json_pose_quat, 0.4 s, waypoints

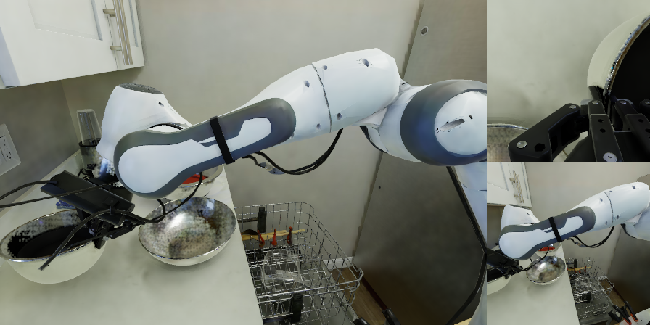R 715 -363 138, 38 -6 -92, 84 -41 37, 10. Camera 533 105 505, -26 -87 -41, -96 28 2
{"arm": {"position": [0.715, -0.363, 0.138], "rotation": [0.129, 0.825, 0.530, 0.148], "gripper": 0.010}}

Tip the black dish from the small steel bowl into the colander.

{"arm": {"position": [0.611, -0.302, 0.186], "rotation": [0.036, 0.902, 0.346, 0.257], "gripper": 0.000}}
